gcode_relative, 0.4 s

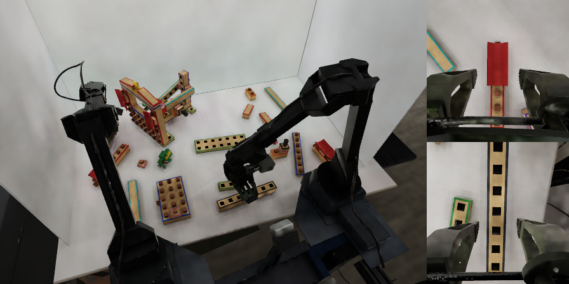R 126 -59 78, 1 -25 -97, -100 0 -1, 50. L 453 366 147, -33 33 -89, 70 72 1, 56. Camera -220 190 828, 60 -24 -76, -38 -92 -1

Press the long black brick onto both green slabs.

T1 G91 G1 X0.5 Y-0.3 Z-0.6 A0.0 B0.0 C0.0 S50.6
T2 G91 G1 X0.0 Y0.0 Z0.0 A0.0 B0.0 C0.0 S55.7
